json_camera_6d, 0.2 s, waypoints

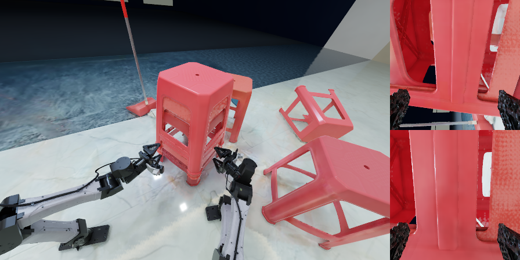R 113 133 691, -60 -51 62, 0 77 64, 94. L -188 109 657, 58 -51 64, -10 73 68, 94. Camera 879, 8 -69 -72
{"right": {"position": [0.113, 0.133, 0.691], "rotation": [0.801, -0.379, 0.464, -0.004, 0.771, 0.637], "gripper": 0.094}, "left": {"position": [-0.188, 0.109, 0.657], "rotation": [0.805, 0.461, -0.372, -0.104, 0.729, 0.677], "gripper": 0.094}}

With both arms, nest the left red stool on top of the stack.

{"right": {"position": [0.112, 0.135, 0.693], "rotation": [0.798, -0.372, 0.474, -0.010, 0.778, 0.628], "gripper": 0.094}, "left": {"position": [-0.191, 0.112, 0.659], "rotation": [0.817, 0.428, -0.385, -0.089, 0.755, 0.650], "gripper": 0.094}}
